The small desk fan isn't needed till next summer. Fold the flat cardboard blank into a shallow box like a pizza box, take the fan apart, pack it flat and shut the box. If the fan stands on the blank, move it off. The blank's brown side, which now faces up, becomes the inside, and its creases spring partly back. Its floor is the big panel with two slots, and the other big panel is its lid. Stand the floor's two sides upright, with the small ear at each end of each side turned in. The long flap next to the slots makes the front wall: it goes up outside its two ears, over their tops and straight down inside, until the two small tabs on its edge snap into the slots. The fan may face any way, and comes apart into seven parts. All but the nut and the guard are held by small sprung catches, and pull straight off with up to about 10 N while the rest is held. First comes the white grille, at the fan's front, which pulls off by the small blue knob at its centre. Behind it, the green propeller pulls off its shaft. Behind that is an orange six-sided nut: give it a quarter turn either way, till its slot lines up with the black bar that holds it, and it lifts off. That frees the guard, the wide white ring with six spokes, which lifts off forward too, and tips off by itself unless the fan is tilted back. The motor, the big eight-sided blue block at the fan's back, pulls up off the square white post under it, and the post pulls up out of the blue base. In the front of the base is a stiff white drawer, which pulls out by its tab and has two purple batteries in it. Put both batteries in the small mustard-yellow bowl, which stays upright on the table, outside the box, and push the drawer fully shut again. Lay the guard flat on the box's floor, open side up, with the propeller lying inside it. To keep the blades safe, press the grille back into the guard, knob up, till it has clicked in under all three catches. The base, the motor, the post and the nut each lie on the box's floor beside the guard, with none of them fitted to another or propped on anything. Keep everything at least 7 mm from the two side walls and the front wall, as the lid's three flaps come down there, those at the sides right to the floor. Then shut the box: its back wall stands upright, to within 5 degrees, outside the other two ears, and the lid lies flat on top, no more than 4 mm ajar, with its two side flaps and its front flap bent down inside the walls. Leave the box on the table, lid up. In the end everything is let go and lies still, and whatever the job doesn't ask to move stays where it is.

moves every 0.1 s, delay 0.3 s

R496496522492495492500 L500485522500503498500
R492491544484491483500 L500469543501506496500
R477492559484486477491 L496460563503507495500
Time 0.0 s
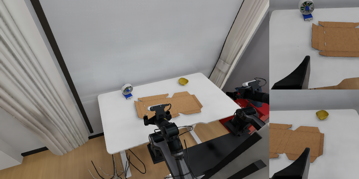C543 R662661414468550580594506534100 L527667373483556581597496523100

R465495565489484474491 L494459573505506494500
R451505558495483476491 L491469578505504494500
R444511552499484477495 L488477579504502494500
R437518540501482480493 L484488580503500495500
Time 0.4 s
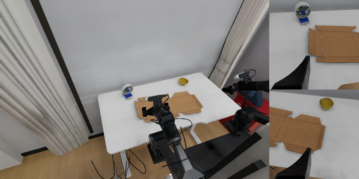C543 R657660426469570564589497546094 L526660386489559580598492519100

R433522532502481482495 L480495580503499495500
R431527522503481484493 L478506578503497496500
R431531515503481485495 L476514575502495496500
R432533506504481487493 L473523571501493497495
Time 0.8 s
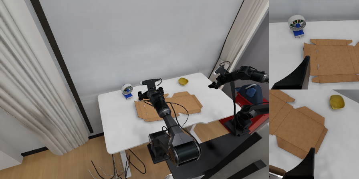C543 R639666442478581554574478563084 L521655411495559581598486517100

R432536500504481488495 L472531568500493498495
R434539493504480489492 L473537563500493500500
R436541488505480489494 L473543559500492501500
R440544481505480490493 L473550552499491502500
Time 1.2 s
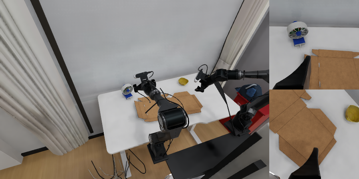C543 R617678445482584551552465578076 L513664435493561579596482522097

R443545477504480491495 L473554548498491503500
R447547472504480492493 L473558540497490504500
R450549469504480492495 L473562535496490504500
R455551464503480493493 L474565528496490505500
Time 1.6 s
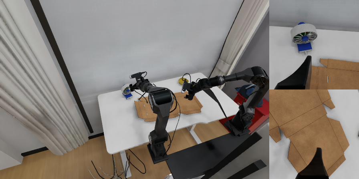C543 R597694440483585549528456586066 L504681453486564576594484531096

R459551461503480493495 L475567523495491506500
R464552458503481493492 L477569515494491507495
R468553456503481493494 L477571510494491508495
R478535471502487496500 L485546506496494506500
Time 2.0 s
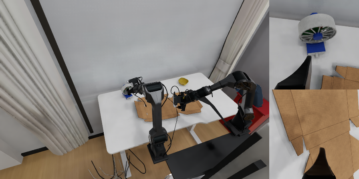C543 R582712429481586547502452588057 L496704463476568569591491541096

R488516487501493499500 L492520504499496503500
R493502498 L497500505
R496498502 L498495506
R496498502 L499496505
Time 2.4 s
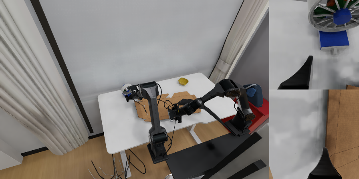C543 R574728416478587544481452586051 L490726464466572561588500548091

R497498503 L500497504
R498499503 L500498503
hold
hold
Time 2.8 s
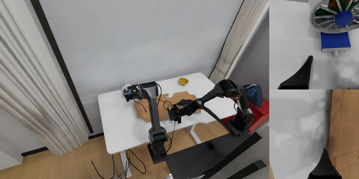C543 R573728415477587544481452585051 L489725465465571561587501549091

hold
hold
R501510502 L497508507500499500500
R501520503 L494516514500497500500
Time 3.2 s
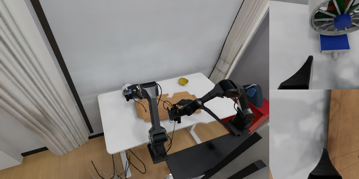C543 R572728415477586544481451585051 L489725466465570562587501549091

R500522506 L492521519500496500500
R499519508 L492521519500496500500
R498511507 L494515513
R497505510 L495511510
R496501513 L495509509
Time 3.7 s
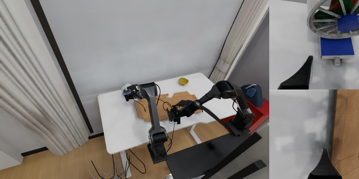C543 R573733417478586545481451585051 L487730471463570561586501552091

R496500514 L495508509
R497499508500499500483 L495508507
R499499503500499500483 L495508505
R500499499500499500492 L495507504
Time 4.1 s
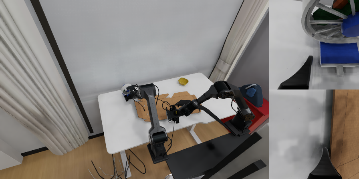C543 R572735421477586545482451585051 L486734475462570560585501553091

L495507504
L496505502
R500498498500499500483 L497504501
R500498497500499500483 L497504501
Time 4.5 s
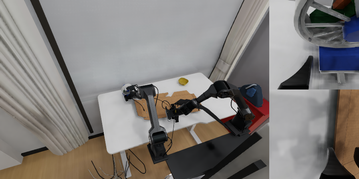C543 R571735422477586545482451585035 L485737477461569561585501553091

R501497497500499500475 L497503501
R501497497500500500482 L498503500
R501497498500500500495 L499502499499499499478
R501497498500500500495 L499501498499499499478
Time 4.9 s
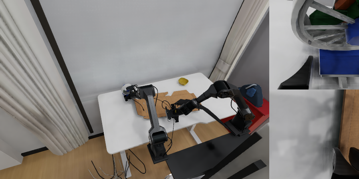C543 R571735422477586545482451585012 L484738478461569561585501553091

R501497498500500500495 L499501498499500499490
R502498498
R502498498
R501498498
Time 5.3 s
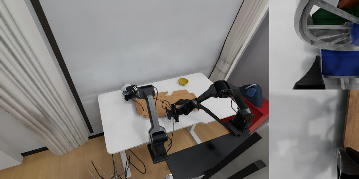C543 R571735422477586545482451585006 L484738478460570560584502554070

R501499499 L500500500500500499481
L500499500500500499481
L500499500500500500487
L500500500500500500488
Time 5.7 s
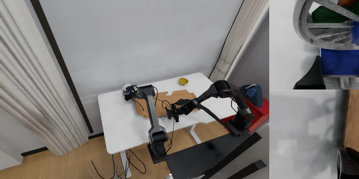C543 R571734422477586545482451585006 L484738478461570560584501554067

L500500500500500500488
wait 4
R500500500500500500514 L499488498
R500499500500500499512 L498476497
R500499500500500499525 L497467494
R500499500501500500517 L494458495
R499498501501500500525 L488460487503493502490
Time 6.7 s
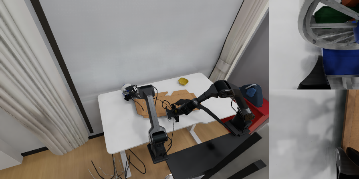C543 R571734422477586545482451585013 L484738477462571559585501553064

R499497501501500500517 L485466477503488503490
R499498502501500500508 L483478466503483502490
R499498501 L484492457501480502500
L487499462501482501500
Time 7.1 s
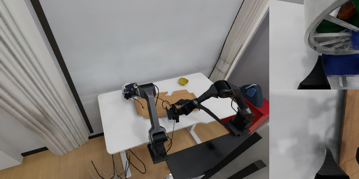C543 R572734422477586545482451585045 L484729474462572558584500555058

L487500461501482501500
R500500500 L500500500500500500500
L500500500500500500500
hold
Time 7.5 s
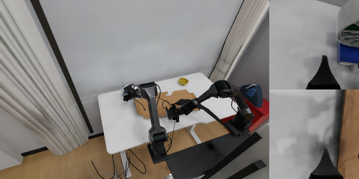C543 R572734422478586545482451585049 L479726462451571551573501569052

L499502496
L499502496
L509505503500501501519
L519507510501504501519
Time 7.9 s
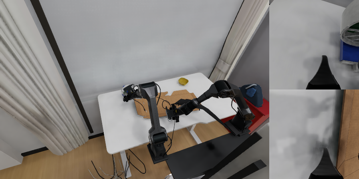C543 R572734422477586546482450585049 L479725462450571550572501570052

L526510515501506502529
L528511519501508503521
L515514520501505503509
L503516519501502503500
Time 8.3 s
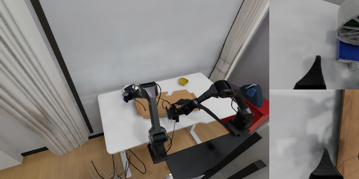C543 R572734422477586546482450585049 L482726463452571552573500568075

L497512512
L494512509
L492511509
L491511509
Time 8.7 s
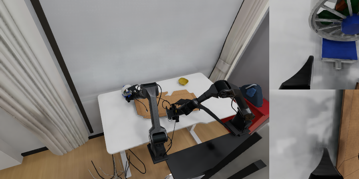C543 R572734422477586546482450585049 L487731469454570555577501563090

L492508506
L493507505
L494506505
L494506505
